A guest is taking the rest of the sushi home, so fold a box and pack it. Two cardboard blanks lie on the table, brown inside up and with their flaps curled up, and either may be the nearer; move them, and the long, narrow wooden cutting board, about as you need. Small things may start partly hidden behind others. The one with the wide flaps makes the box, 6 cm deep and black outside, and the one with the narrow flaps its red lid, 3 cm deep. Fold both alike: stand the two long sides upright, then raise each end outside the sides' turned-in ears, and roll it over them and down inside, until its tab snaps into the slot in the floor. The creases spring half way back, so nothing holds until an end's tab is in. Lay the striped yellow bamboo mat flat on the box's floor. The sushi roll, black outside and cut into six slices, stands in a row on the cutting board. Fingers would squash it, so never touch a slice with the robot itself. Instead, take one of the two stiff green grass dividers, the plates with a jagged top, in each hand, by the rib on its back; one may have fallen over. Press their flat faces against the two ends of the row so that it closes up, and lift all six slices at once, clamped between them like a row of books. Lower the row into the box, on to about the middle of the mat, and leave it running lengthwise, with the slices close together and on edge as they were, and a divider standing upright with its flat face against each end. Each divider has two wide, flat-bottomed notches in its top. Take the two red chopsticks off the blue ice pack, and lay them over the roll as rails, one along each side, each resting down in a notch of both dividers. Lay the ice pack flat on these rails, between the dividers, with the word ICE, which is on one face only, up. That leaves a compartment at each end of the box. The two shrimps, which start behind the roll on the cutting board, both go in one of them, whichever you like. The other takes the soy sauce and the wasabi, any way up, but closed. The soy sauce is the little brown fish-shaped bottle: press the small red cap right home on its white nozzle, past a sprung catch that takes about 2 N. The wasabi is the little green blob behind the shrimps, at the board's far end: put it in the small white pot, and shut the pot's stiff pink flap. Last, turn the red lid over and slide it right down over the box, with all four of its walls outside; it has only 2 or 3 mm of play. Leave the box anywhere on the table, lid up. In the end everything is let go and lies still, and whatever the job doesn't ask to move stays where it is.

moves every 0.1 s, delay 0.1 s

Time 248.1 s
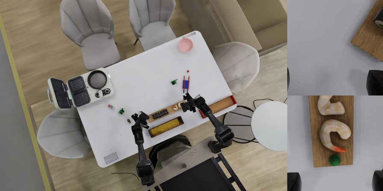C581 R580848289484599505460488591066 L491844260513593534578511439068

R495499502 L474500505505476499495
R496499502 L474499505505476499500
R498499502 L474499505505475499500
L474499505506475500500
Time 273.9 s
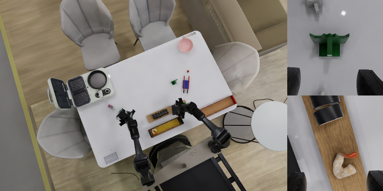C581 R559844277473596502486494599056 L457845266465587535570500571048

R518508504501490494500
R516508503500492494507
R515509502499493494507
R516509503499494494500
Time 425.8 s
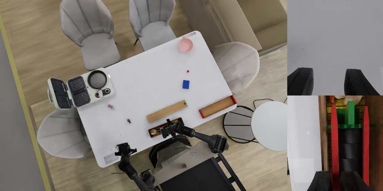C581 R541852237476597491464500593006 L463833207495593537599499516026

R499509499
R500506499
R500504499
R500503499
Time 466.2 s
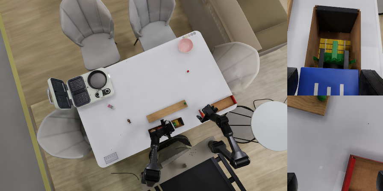C581 R608836271476593529577500564074 L550846245560576525539499408053

L501505498
L501505498
L501505498
L501505498
L501505498
L500505498
L500504499
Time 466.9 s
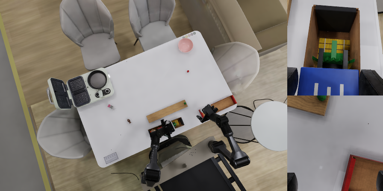C581 R608836271476593529577500564074 L550846245560576524538500407053

L500503499
L500502499
L500502499
L500502499
L500502499
L500502499
L500502499
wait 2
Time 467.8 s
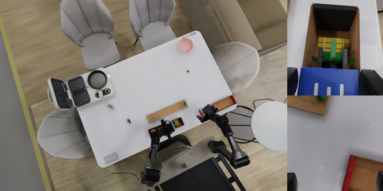C581 R608836271476593529577500564074 L550847245560576524537500407053

hold
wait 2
R515499504500501500500 L500504499
R529498508500502500500 L500507499
R525498506 L500507500
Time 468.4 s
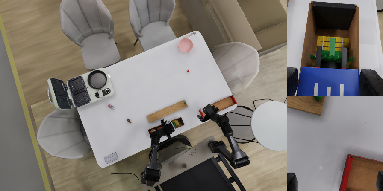C581 R610836272477593530578499562074 L550848244560577523537499407053

R527495499499503500500 L500507501
R531491494499506501500 L500507502
R525491493499505501500 L500505502
R512492494 L500507502501500499500
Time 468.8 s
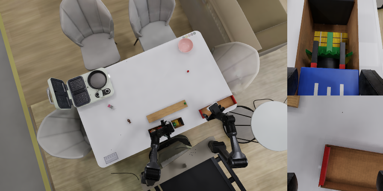C581 R620835273480593531581499558074 L550850243560577522536499407053

R501495495 L500508501
R498495496 L500506501
R497495497 L500503502
R497495497 L499501502
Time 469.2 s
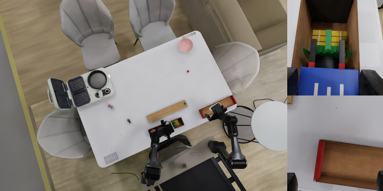C581 R623835273480593531583498556074 L550853243561576522535500406053

R497495497 L499501502
R497495497 L499501502500498500514
R497495497 L499501502500498500511
R498496498 L499501501500499499506
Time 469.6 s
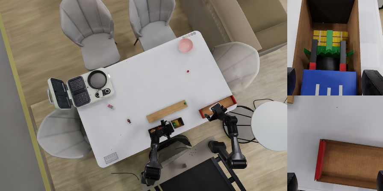C581 R623834272480593531582499557074 L550852244560576523535500406060

R499497499
hold
hold
L499502500
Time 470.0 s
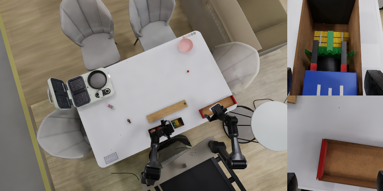C581 R623834272479593531582500557074 L550852244561576523535501406064

L499502500
L499493501
L499485500
L504474508499496500500
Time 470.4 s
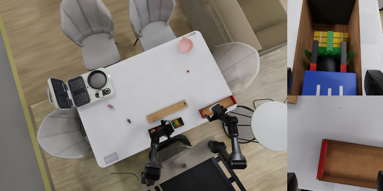C581 R623833272479593531582500557074 L550852244561576523535500406064

L510463516501493500500
L512462518502493499500
L518467522502490499500
L520474526502489499500
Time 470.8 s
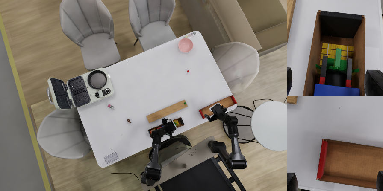C581 R623833272479593531582500557074 L552845248559576526542499409064

L520479528502488499500
L517486527502488499500
L513489526504488500500
L510489524505489500500
